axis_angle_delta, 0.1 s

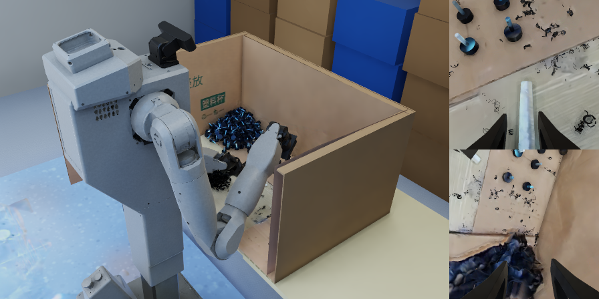R 538 -149 233, 54 25 -80, 75 28 59, 40. L 496 -20 29, 70 -13 -70, -35 -92 -18, 29. Camera -571 -1246 1305, 49 67 -56, 81 -59 0

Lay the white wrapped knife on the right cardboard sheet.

right position: 0.0 0.0 0.0; gripper: 4.0
left position: 1.1 -0.5 -1.3; rotation: 0.39 0.80 -0.46 0.5; gripper: 3.0
